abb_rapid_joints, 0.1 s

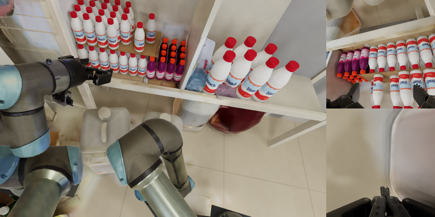R joints 146 -9 128 -210 -116 -219, 169 -103 77, 36 -24 -90, 93 14 34, 0. L joints -72 -35 -152 -32 65 17, 354 235 712, 80 -18 -57, 19 98 -3, 88. Camera -6 -8 1201, 49 0 -87, 25 -96 14
T_ROB_R: MoveAbsJ [145.5,-9.1,128.3,-209.8,-115.8,-219.2], vmax, fine, tool0;
T_ROB_R: g_MoveTo 0.2;
T_ROB_L: MoveAbsJ [-72.3,-34.9,-152.4,-31.8,65.2,16.8], vmax, fine, tool0;
T_ROB_L: g_MoveTo 87.6;

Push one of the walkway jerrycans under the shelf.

T_ROB_R: MoveAbsJ [144.1,-9.4,128.4,-210.7,-115.8,-221.2], vmax, fine, tool0;
